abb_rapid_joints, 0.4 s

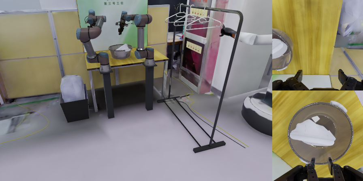R joints 100 -92 93 -105 -79 -37, 495 -28 1096, 19 23 -95, -76 65 1, 35. L joints 72 -125 111 -102 -82 -16, 379 360 1165, 46 -1 -89, 1 100 -1, 88. Camera -2193 572 1614, 84 -26 -47, -31 -95 -2
T_ROB_R: MoveAbsJ [100.3,-91.7,93.3,-104.6,-78.9,-37.1], vmax, fine, tool0;
T_ROB_R: g_MoveTo 35.4;
T_ROB_L: MoveAbsJ [71.6,-125.4,111.1,-102.0,-82.1,-15.6], vmax, fine, tool0;
T_ROB_L: g_MoveTo 87.5;

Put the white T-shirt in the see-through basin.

T_ROB_R: MoveAbsJ [100.2,-92.2,92.2,-103.3,-78.9,-37.2], vmax, fine, tool0;
T_ROB_R: g_MoveTo 34.9;
T_ROB_L: g_MoveTo 87.6;
